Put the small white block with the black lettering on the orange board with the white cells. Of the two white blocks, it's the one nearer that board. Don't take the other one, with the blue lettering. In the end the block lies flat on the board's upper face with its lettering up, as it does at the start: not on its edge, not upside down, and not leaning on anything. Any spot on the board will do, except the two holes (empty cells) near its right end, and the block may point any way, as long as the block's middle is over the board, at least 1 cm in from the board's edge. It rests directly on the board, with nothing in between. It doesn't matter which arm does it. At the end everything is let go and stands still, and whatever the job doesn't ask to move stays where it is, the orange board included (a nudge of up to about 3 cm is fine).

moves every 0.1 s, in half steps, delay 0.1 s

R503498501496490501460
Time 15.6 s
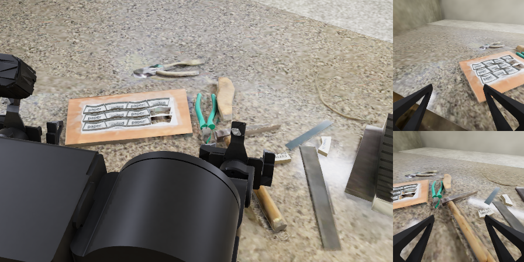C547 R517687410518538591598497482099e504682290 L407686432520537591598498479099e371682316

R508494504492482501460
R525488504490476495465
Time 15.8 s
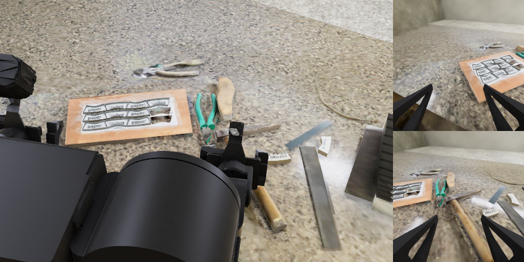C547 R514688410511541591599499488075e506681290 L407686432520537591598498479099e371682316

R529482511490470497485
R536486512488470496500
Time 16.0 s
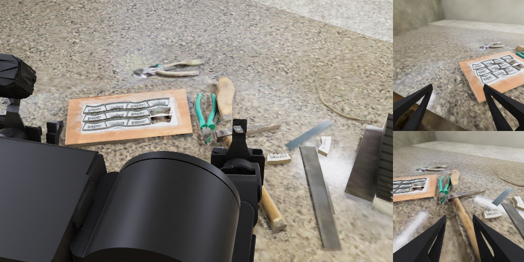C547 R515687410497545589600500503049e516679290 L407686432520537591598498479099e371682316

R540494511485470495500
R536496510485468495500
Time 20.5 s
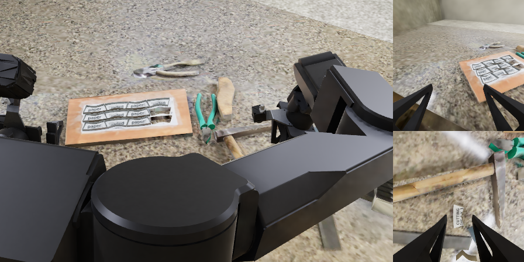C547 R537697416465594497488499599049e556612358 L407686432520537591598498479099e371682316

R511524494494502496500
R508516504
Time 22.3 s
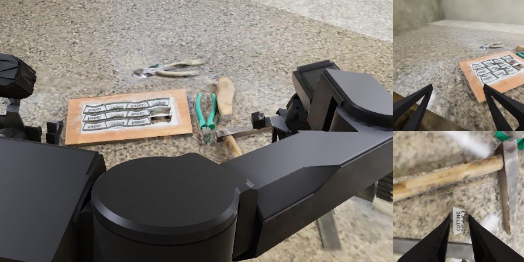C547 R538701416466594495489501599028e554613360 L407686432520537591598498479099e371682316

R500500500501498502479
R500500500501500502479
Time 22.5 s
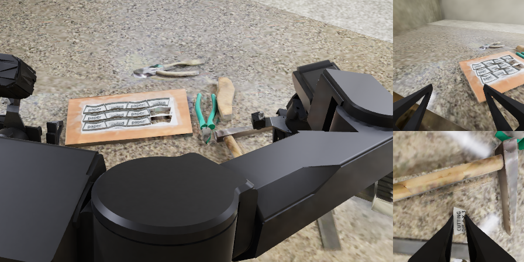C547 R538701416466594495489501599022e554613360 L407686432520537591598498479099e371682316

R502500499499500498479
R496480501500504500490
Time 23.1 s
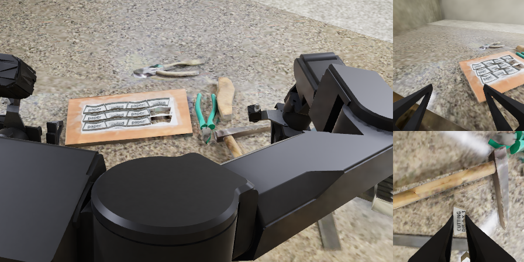C547 R535693417469595496497503600022e556613357 L407686432520537591598498479099e371682316

R428454535507510508490e494512502
R420466531505510509490e488504513
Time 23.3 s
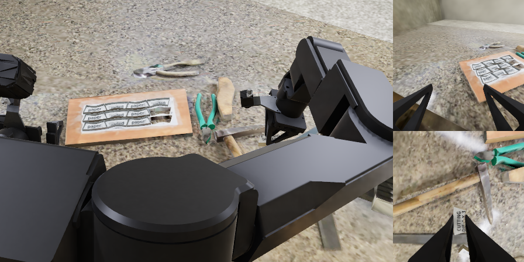C547 R530689419467594499501502600022e556614357 L407686432520537591598498479099e371682316

R462480518
R461480523503506501490
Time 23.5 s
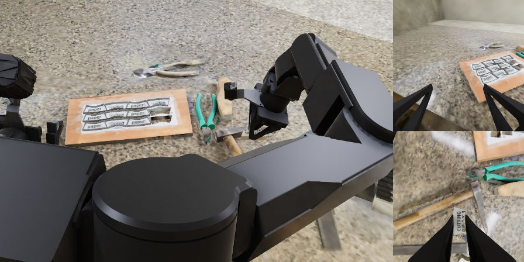C547 R523687421465594500503502600022e555615358 L407686432520537591598498479099e371682316

R447480530502510499490
R429482534503510501490e479484529
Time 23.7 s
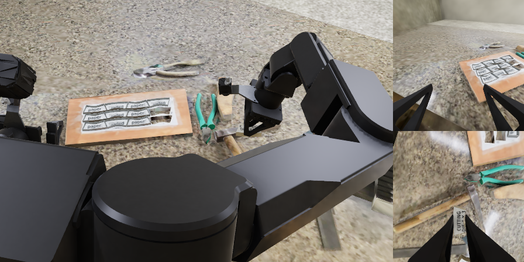C547 R518686424466594502509501600022e553616360 L407686432520537591598498479099e371682316

R451486522e487480522
R460488519503500497490
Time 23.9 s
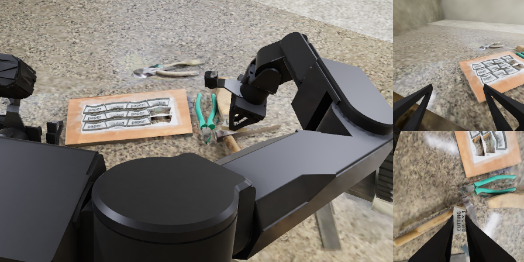C547 R512685426465594502512502599022e551615362 L407686432520537591598498479099e371682316

R442490527504508499490
R419490529503508501490
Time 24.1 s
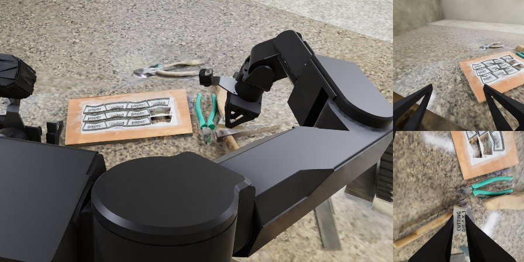C547 R510685429468594505518501598022e549615364 L407686432520537591598498479099e371682316

R436490517
R444496516503500503490
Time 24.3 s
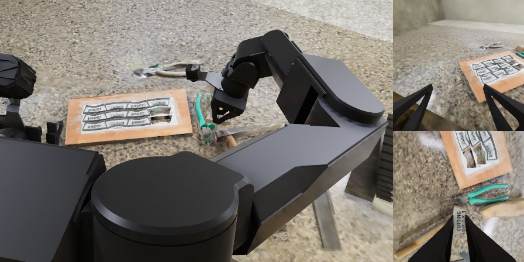C547 R503685431467594506519501598022e548615365 L407686432520537591598498479099e371682316

R446502522503508501490
R439504520501508504490
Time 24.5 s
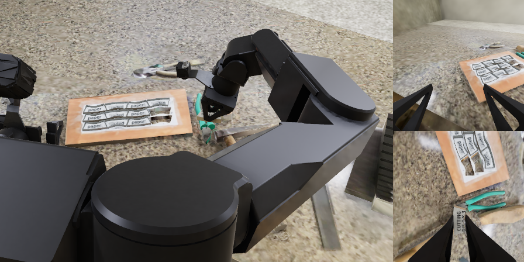C547 R499685434468594508523499597022e545616368 L407686432520537591598498479099e371682316

R435508513499504504490
R454512508
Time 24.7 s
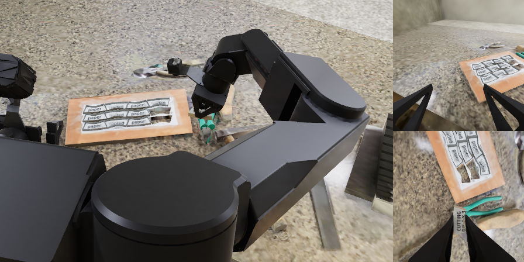C547 R492686435467594509525500597022e542617369 L407686432520537591598498479099e371682316

R471514508501504502490
R480516509501506502490
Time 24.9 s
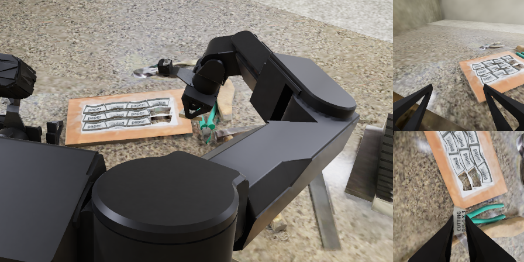C547 R489687436467594509525500597022e540618370 L407686432520537591598498479099e371682316

R485516505500504500490
R488512509
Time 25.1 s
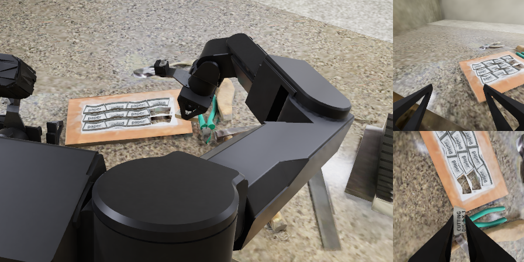C547 R487689437466594509527500596022e539619371 L407686432520537591598498479099e371682316

R488508507502504499490
R489508506
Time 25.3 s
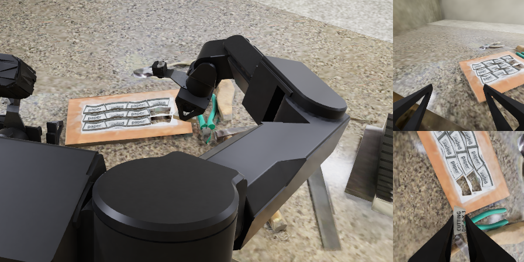C547 R487689437467594510528500596022e538620371 L407686432520537591598498479099e371682316

R488510502
R485508505501500502490
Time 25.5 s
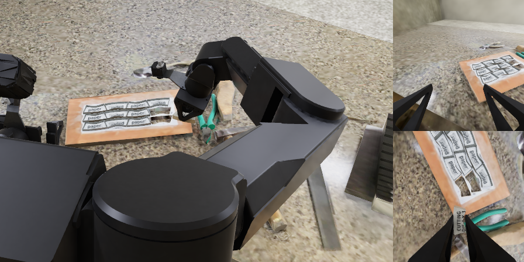C547 R486690438467594510529500596022e537621372 L407686432520537591598498479099e371682316

R491504503
hold
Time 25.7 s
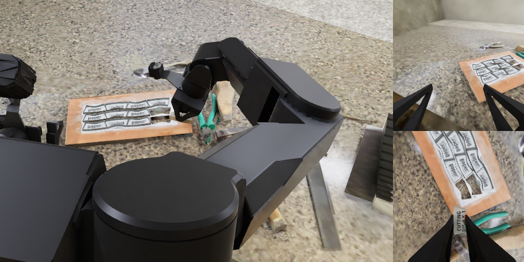C547 R484691438467594510529500596022e536621372 L407686432520537591598498479099e371682316

hold
hold
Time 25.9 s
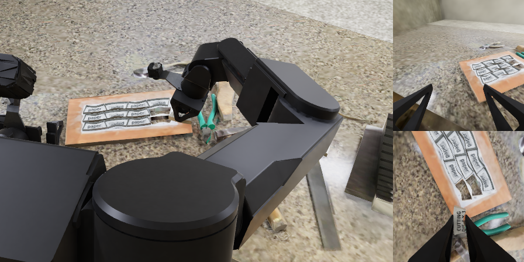C547 R484691438467594510529500596022e536621372 L407686432520537591598498479099e371682316

hold
R499512504
R496520506
R494524506
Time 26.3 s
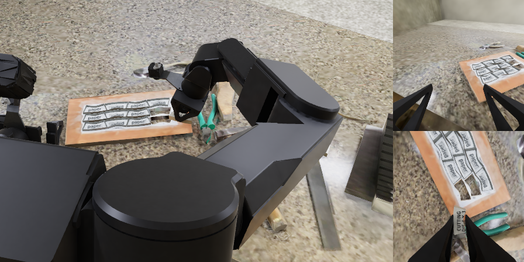C547 R484692439467594511530499595022e536621373 L407686432520537591598498479099e371682316

R491520503
R494510502
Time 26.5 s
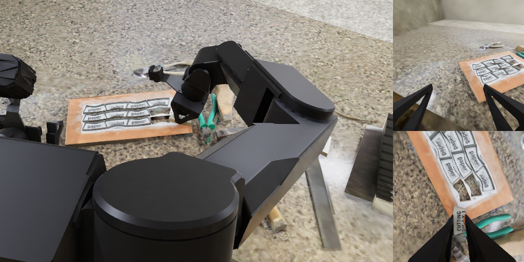C547 R484694439467594511530500595022e534622373 L407686432520537591598498479099e371682316

R498510501
R500514500
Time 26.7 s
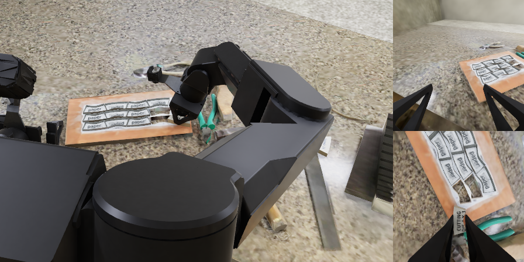C547 R483695440467594511530500595022e533622374 L407686432520537591598498479099e371682316

R497520499
R495520498
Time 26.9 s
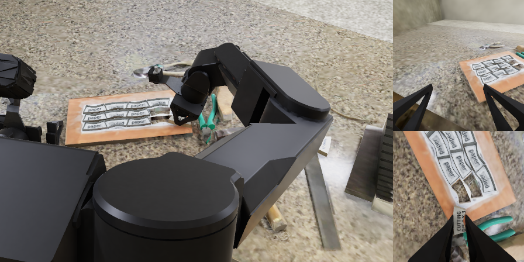C547 R484697440467594511530499595022e533623374 L407686432520537591598498479099e371682316

R496512499
R497504499
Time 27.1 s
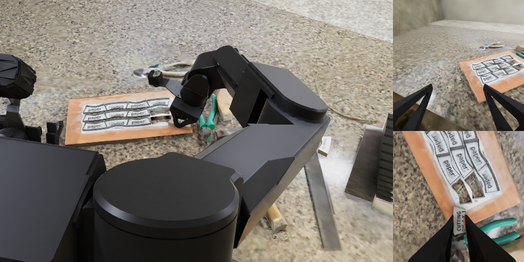C547 R483698439467594511530500595022e532623374 L407686432520537591598498479099e371682316

hold
hold
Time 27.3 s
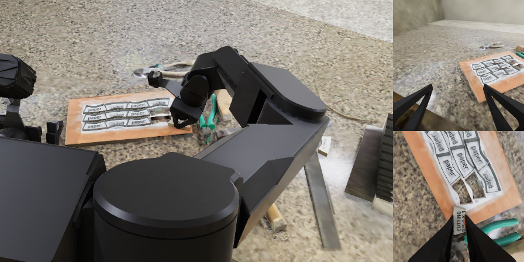C547 R483698439467594511530500595022e532623374 L407686432520537591598498479099e371682316

R498500501499500498521
R498500501499500498521
R498500501500500500518
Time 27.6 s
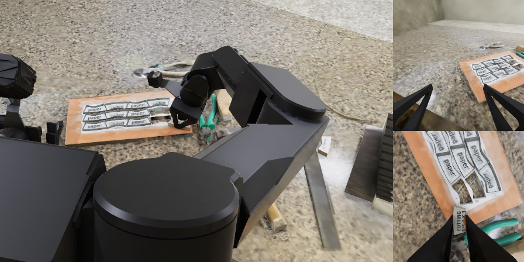C547 R483698439467594510530500595039e532623374 L407686432520537591598498479099e371682316

hold
hold
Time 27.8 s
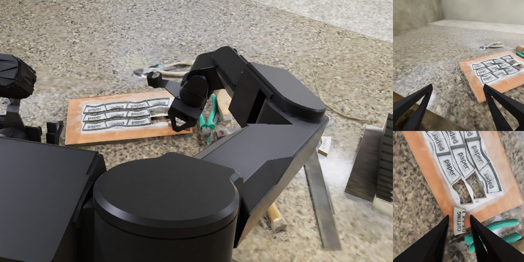C547 R483698439467594510530500595041e532623374 L407686432520537591598498479099e371682316

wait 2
R498478501
R498458501
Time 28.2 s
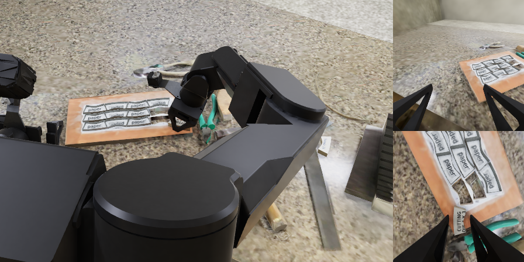C547 R484698439468594510530500595041e532623374 L407686432520537591598498479099e371682316

R494426502
R499402509505498502500
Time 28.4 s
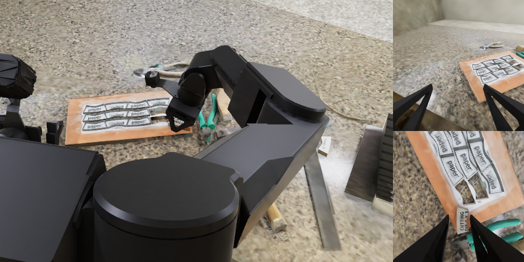C547 R482696438468595508530502595041e533623374 L407686432520537591598498479099e371682316

R503402514508500504500
R498418511508498504500
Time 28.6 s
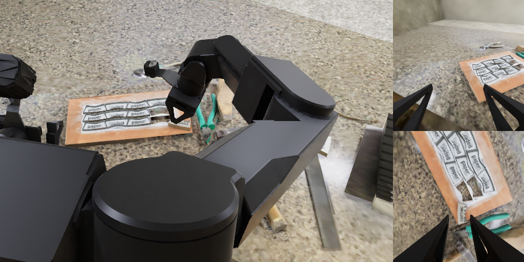C547 R483688438469595508530502595041e535620373 L407686432520537591598498479099e371682316

R494454502505498502500
R497476503
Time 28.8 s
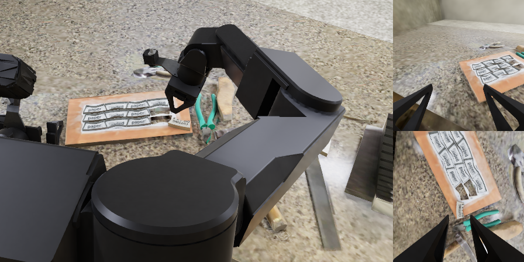C547 R483683439469594509530501595041e537618373 L407686432520537591598498479099e371682316

R499484503
R501484504
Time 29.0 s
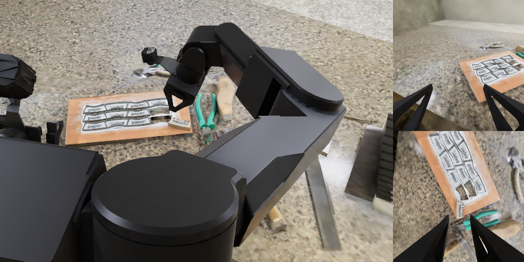C547 R482682439469595509530500595041e537617373 L407686432520537591598498479099e371682316

R501484504
R501484504
